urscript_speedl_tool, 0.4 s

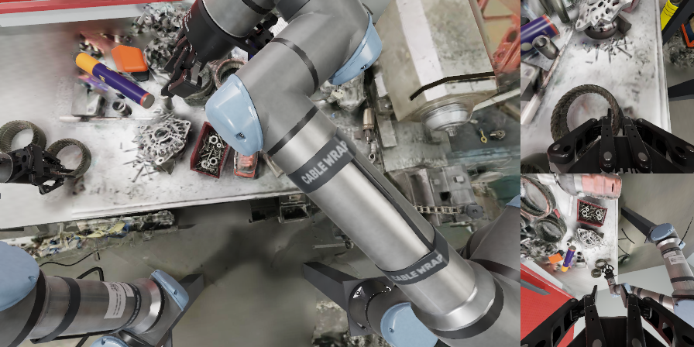R -136 439 259, -63 76 -14, 0 -18 -98, 48. L -564 877 179, 39 91 10, 25 0 -97, 18. Camera 922, 4 98 21, 100 -5 0

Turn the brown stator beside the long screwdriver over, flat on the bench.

speedl(in_tool([0.000, 0.000, 0.000, 0.00, 0.00, 0.00]), a=5) # right
rq_move(116) # right
speedl(in_tool([-0.010, 0.000, 0.020, 0.00, 0.00, 0.00]), a=5) # left
rq_move(254) # left
